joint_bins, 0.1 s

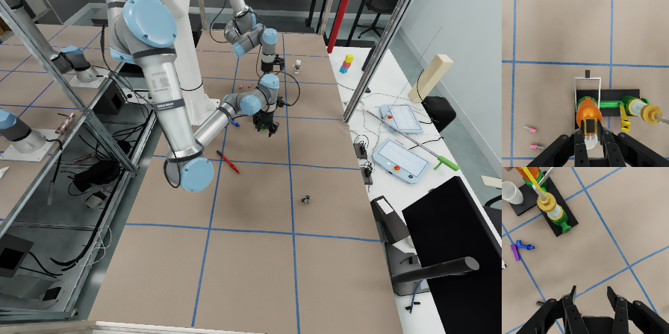R joints 46 -74 115 -98 120 -7, 443 -323 171, 0 0 -100, 86 -51 0, 66. L joints -35 -135 -101 -75 -114 -66, 441 92 167, -1 1 -100, 3 -100 -1, 27. Camera 402 -1118 1009, -2 56 -83, 100 6 1

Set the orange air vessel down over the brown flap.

128 128 128 128 128 128 191 128 128 128 127 128 128 1
